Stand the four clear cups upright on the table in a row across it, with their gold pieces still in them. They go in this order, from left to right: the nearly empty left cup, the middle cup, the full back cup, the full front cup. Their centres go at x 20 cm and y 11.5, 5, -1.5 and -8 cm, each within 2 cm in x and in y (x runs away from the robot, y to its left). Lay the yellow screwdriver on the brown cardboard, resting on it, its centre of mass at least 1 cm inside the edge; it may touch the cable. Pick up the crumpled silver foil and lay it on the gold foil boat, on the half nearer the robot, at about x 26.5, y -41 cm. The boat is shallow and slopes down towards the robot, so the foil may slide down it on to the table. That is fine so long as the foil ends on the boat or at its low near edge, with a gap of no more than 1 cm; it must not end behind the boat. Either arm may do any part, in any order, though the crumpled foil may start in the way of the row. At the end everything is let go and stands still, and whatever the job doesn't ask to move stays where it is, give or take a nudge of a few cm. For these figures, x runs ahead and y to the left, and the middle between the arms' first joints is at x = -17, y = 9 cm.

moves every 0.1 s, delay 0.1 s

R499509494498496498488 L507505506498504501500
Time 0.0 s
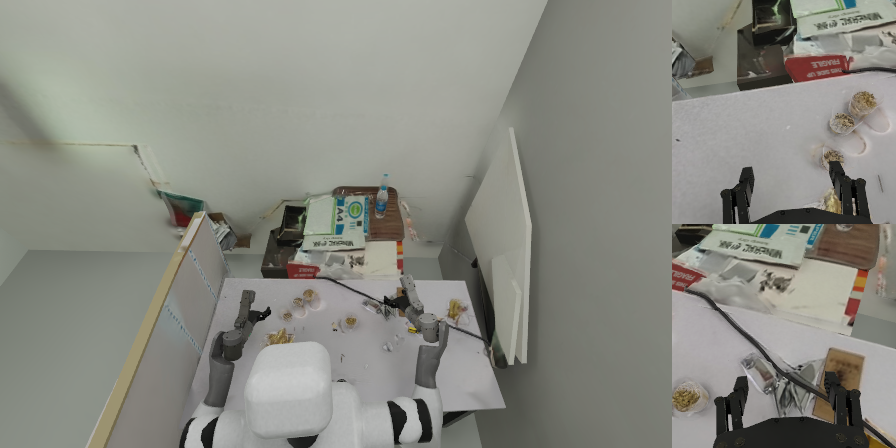C549 R554776397475558577595498532072e560768273 L418783389509560579599501489072e394769266

R499518488496491496488 L514509511495507502500
R499527481493488495492 L522513516493510503500
R499530478492487494500 L526515520493513504500e481489541
R500520486495492496500 L516510514495508503500e481489528
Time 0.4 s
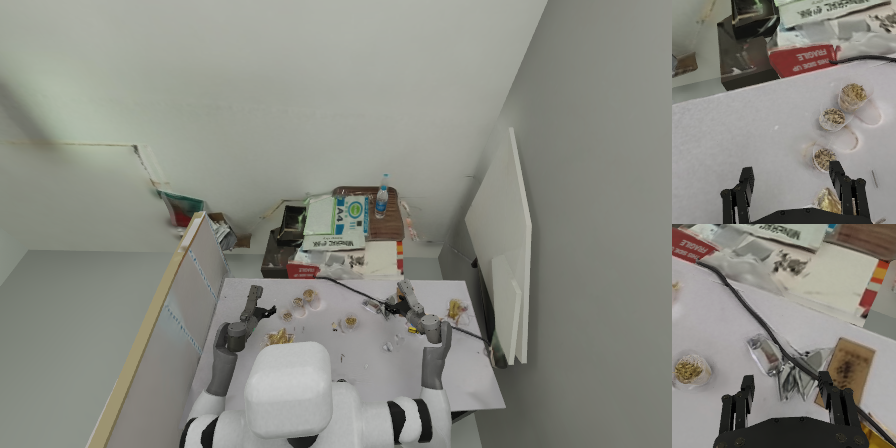C549 R553783392468564570589496545061e566765271 L425787393515566573597502478072e392768275

R499521486495492496500 L513509514495508503500
R497527481494487494500 L522514517493511504500
R500520486495491495500 L515510513495508503500
R500520486495492496500 L516509514495508503500e489484530
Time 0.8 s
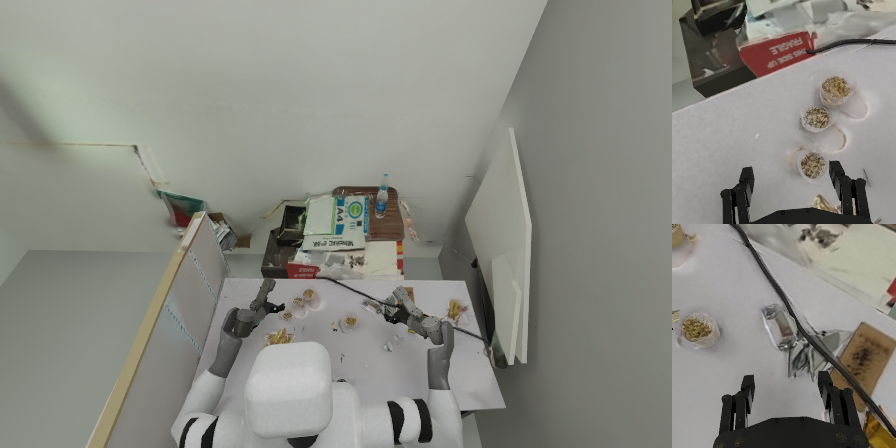C549 R552791386463570561582494557061e572761268 L431792398521572566594504466072e387764287

R498526481494488495500 L521515517493511504500e488478540
R500521486495492496500 L513509514496507504500
R500521486495491495500 L514509514496508503500
R498526481493487494500e522483504 L522515516493511503500
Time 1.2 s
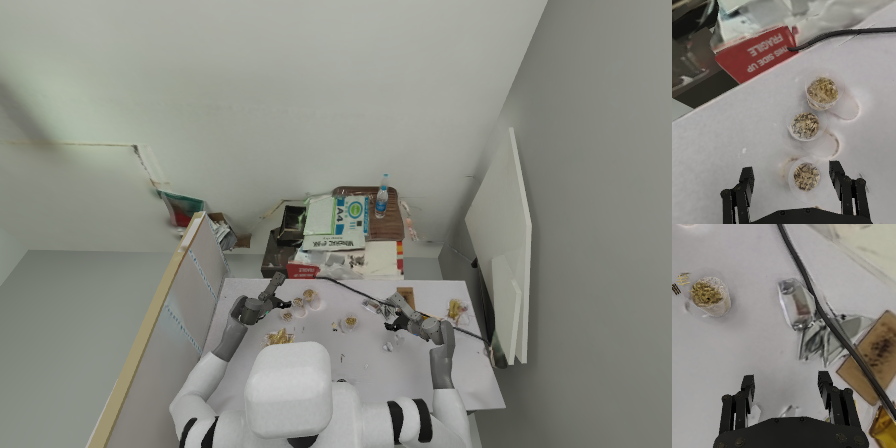C549 R552799381461576551574494567061e577758268 L438795404525577558589505455072e384758299

R500520486495492496500e519484503 L514509514495507503500
R501520485495492495500 L515508515495508503500e500475532
R499525480494488495500 L521514516493511504500e503468540
R499519486495491496500 L511509514496507504500
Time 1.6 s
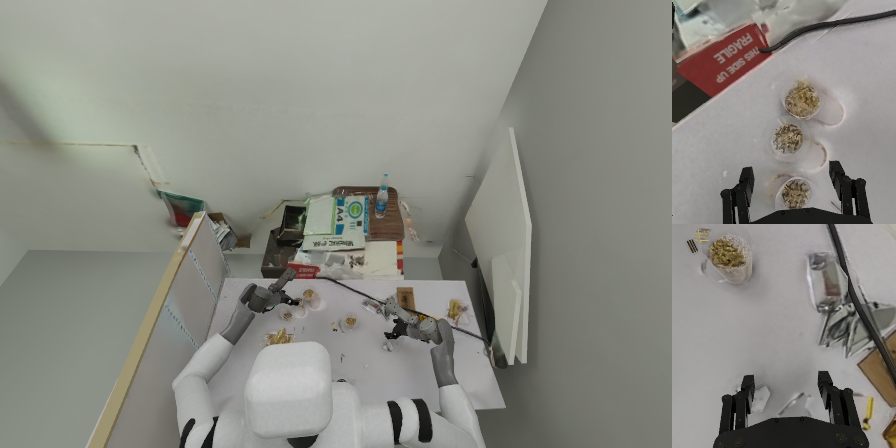C549 R551808374459583537561495579061e584752269 L447801409530584545581502442072e386749313

R500516489496493496500e512489508 L511507512497506503500
R499516489496492496500e513487509 L513510511496507503500
R501517488496492496500 L514508512496507503500
R500513491497494498500 L510507510497506502500e511480521
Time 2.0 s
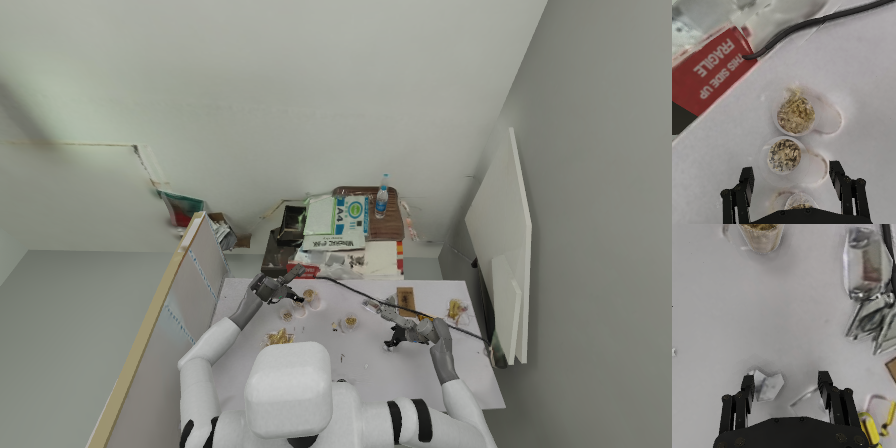C549 R550815369460587527551497586061e589748272 L453805414531587537575501434072e390741324

R500507495498497499500 L505504506499503501500e505485512
R500506496498497498500e507492506 L502503505499502502500
R500507495498496498500e508490507 L505504504498503502500
R501507495498497498500 L506504504498503501500
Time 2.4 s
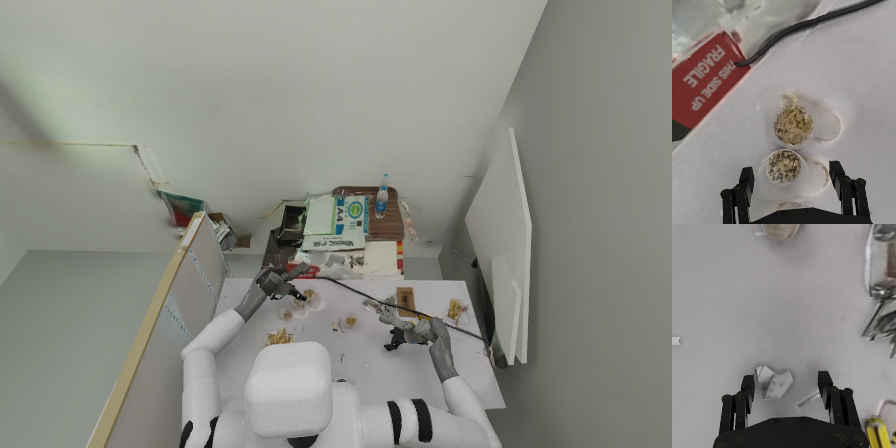C549 R550819366460589522546499589061e590746274 L455807417532589533572500430072e393736329

R500506496499498499500 L504504504499502501500
R500506496499497499500 L503504504499502502500
R500506496499497498500 L505503503499503501500
R500505496499498498500e506493506 L505502503499503501500
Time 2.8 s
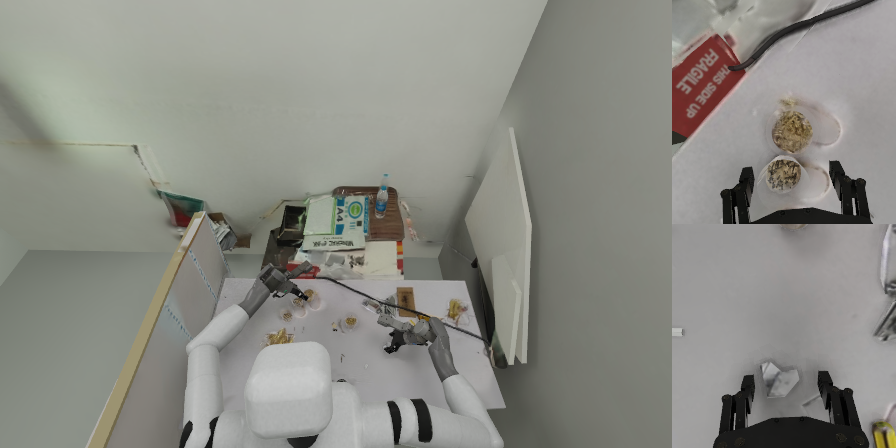C549 R550821364461590519543499590061e592745275 L457808418532590530569500428072e397734332

R500504497e506492505 L502503502e505491507
R502502498 L502501501e502493504
L498501501
hold
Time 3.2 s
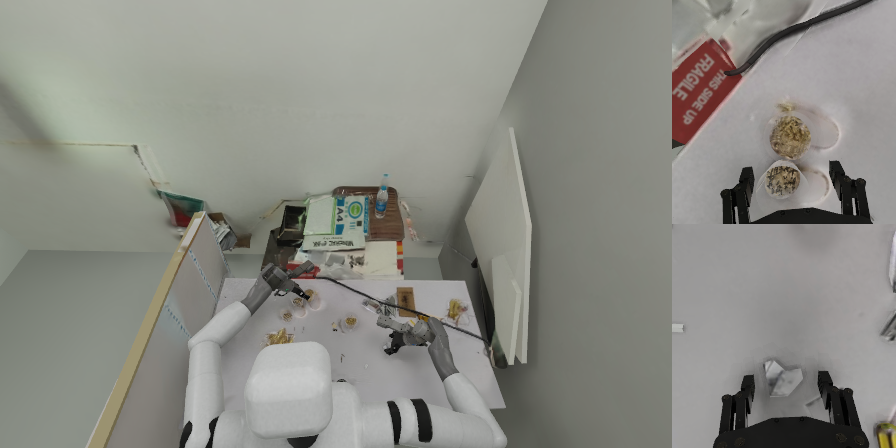C549 R550822364462591518542499591061e593743276 L458808419532590529568500427072e398731334

hold
hold
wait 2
R499503500
R498505500
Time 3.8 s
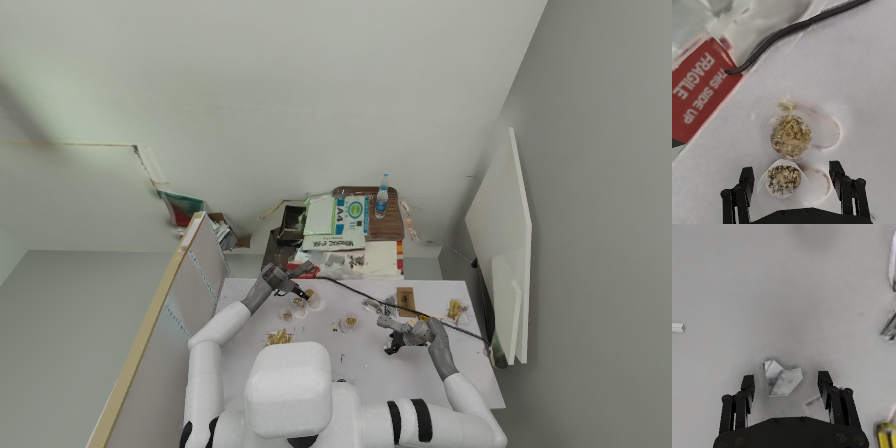C549 R550822364462591518542499591061e593743276 L458809419531591529568500427072e398731334

R498504500
R499504501
R499506501
R498505501
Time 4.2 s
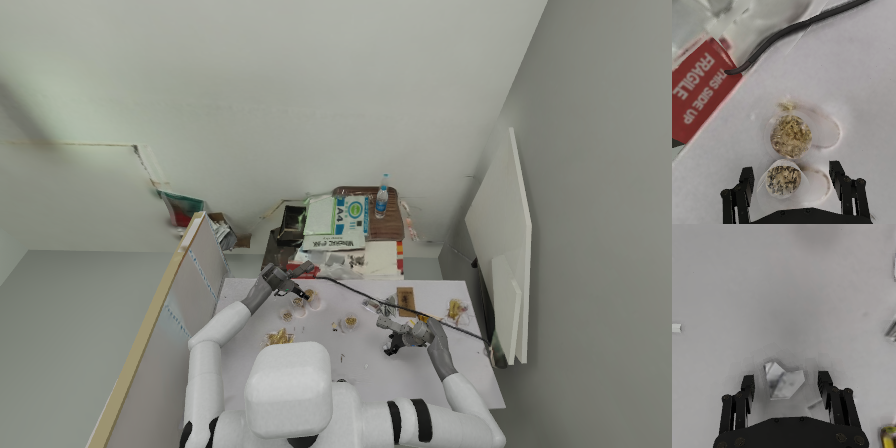C549 R550824363462591518542499591061e593743276 L458809419531591529568500427072e398731334

R498504501e501498504
R499505501e501498504
R501504500
R500503500
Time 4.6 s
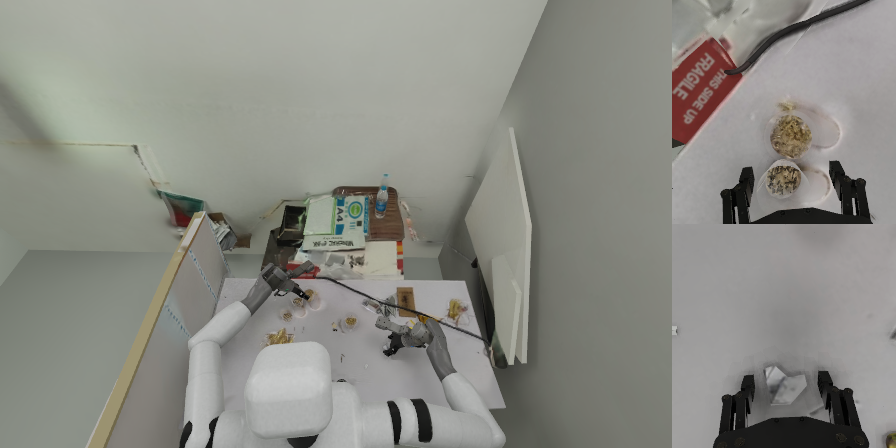C549 R549826363462591518542500591061e593743277 L458809419531591529568500427072e398731334

R500504501
R500504501
R500503501
R499502501
